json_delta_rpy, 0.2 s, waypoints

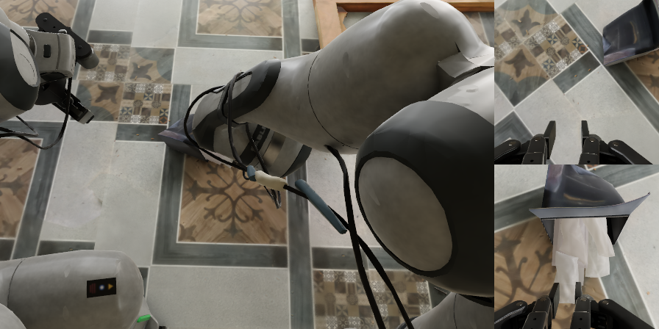R 397 65 59, 6 31 -95, 98 -18 0, 22. L 350 370 202, 18 -10 -98, -50 -87 0, 33. Camera 3 -2 862, 41 5 -91, 18 -98 3

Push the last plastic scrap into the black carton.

{"right": {"position": {"x": 0.1, "y": -0.3, "z": -0.1}, "rotation": {"roll": 0.0, "pitch": 0.1, "yaw": 0.0}, "grip": 0.00}, "left": {"position": {"x": -0.1, "y": 0.0, "z": 0.0}, "grip": 0.36}}
